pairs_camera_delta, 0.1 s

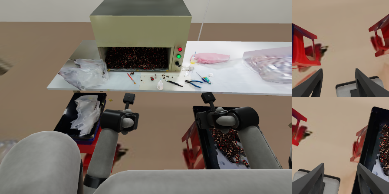R 257 102 662, -12 16 98, 98 -15 15, 48. L -72 104 671, 11 14 98, 98 15 -13, 47. Base. Camera 717, -1 -69 -72

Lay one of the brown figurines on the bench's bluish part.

R: position x=+0 y=+0 z=+0 rotation rx=+0.0 ry=+0.0 rz=+0.0 grip=+1 | L: position x=+0 y=+0 z=+0 grip=+1 | base forward=+9 left=+2 turn_left=+0.0
